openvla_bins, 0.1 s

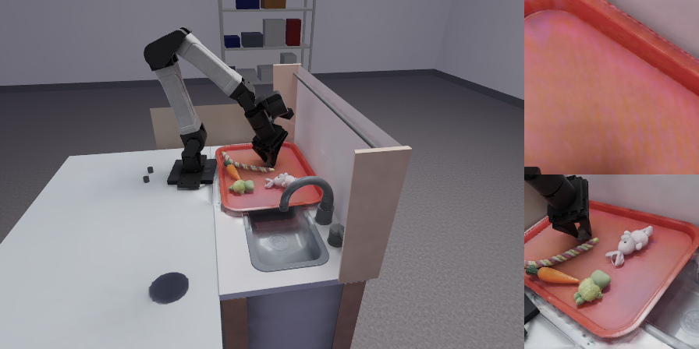R 23 -42 1060, 40 59 71, 70 31 -65, 28. Camera 524, 0 -86 -51

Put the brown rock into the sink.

127 122 121 128 130 130 0
